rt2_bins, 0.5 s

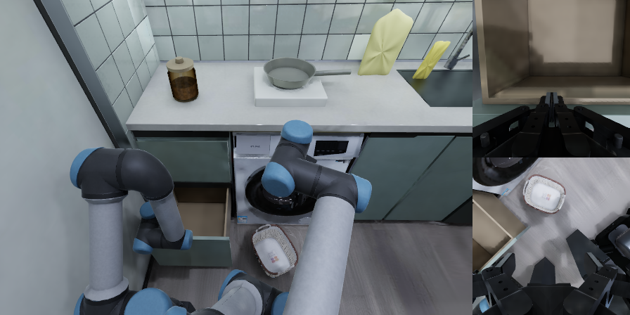R 325 -190 822, 0 1 -100, -67 -74 -1, 85. L 394 324 373, 12 1 -99, 0 -100 -1, 1. Camera -126 -66 1496, 68 4 -73, 4 -100 -2

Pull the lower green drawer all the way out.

0 128 128 128 128 128 128 0 122 128 128 128 133 129 255
